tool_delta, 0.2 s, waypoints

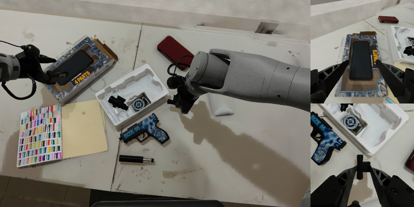R 80 767 307, -25 97 5, 20 0 98, 37. L -349 725 422, 49 75 44, 70 -4 -71, 82. Camera 806, 0 93 36, 100 0 0

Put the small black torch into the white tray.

R503500490499501502482 L500500500500500500501
